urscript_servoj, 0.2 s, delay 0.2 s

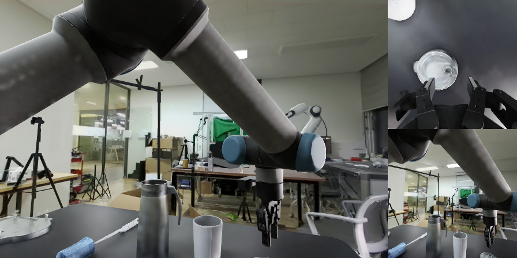R joints -213 -42 75 -123 -90 -107, 694 -296 89, 0 0 -100, 96 -28 0, 50. Camera 91 -325 350, 91 41 8, 41 -91 1
servoj([-3.7221, -0.7404, 1.3177, -2.1473, -1.5744, -1.8709])
rq_move(105)

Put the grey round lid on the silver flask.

servoj([-3.7204, -0.7103, 1.3325, -2.1913, -1.5745, -1.9313])
rq_move(122)
